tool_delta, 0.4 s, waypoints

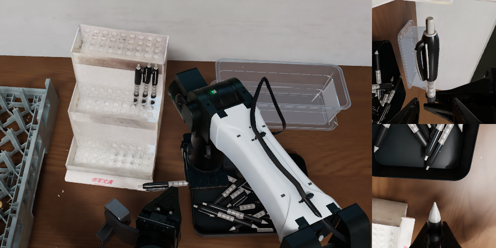R 89 710 332, 0 100 -2, 12 -2 -99, 9. L 41 703 295, 31 15 94, -5 -98 17, 28. Camera 879, 8 84 54, 100 -9 0

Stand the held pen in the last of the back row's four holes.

R500500500500500500491 L503495504502500501499
